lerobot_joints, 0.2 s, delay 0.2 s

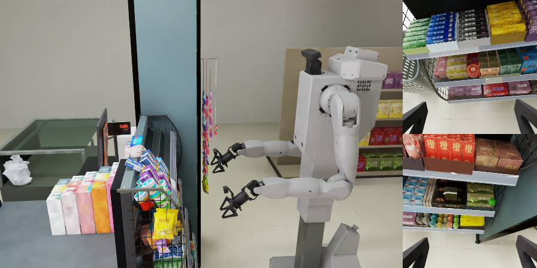R joints 5 -8 1 97 1 -41 1, 598 -271 -168, 77 -6 -64, 4 -99 14, 90. L joints -5 9 -1 -97 0 40 1, 600 279 -161, 78 6 -62, -3 -99 -14, 89. Torso joints -74. Base. Camera 816 1848 846, -6 -94 -34, -100 7 0
{"right_j1.pos": 5.1, "right_j2.pos": -7.9, "right_j3.pos": 1.1, "right_j4.pos": 96.7, "right_j5.pos": 0.9, "right_j6.pos": -41.4, "right_j7.pos": 0.7, "right_grip.pos": 100, "left_j1.pos": -5.3, "left_j2.pos": 8.5, "left_j3.pos": -0.7, "left_j4.pos": -96.9, "left_j5.pos": -0.4, "left_j6.pos": 40.1, "left_j7.pos": 0.6, "left_grip.pos": 99, "t1.pos": -73.6, "forward.pos": 0.0, "left.pos": 0.0, "turn_left.pos": 0.0}

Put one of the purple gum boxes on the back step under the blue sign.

{"right_j1.pos": 5.1, "right_j2.pos": -7.7, "right_j3.pos": 1.6, "right_j4.pos": 97.8, "right_j5.pos": 1.0, "right_j6.pos": -42.0, "right_j7.pos": 0.8, "right_grip.pos": 80, "left_j1.pos": -5.3, "left_j2.pos": 8.5, "left_j3.pos": -0.7, "left_j4.pos": -96.9, "left_j5.pos": -0.4, "left_j6.pos": 40.1, "left_j7.pos": 0.6, "left_grip.pos": 99, "t1.pos": -73.6, "forward.pos": 0.0, "left.pos": 0.0, "turn_left.pos": 0.0}
